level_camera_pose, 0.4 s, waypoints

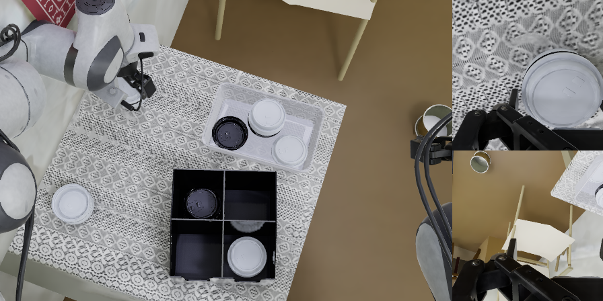R 345 829 294, -2 88 48, -100 2 -8, 88. L -221 1190 552, 2 100 -2, -80 2 59, 87. Camera 1221, 0 95 31, 100 0 0
R586707323498588548400502492088 L445798388502600498420502559087

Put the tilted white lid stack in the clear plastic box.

L444798389501600500420500560088
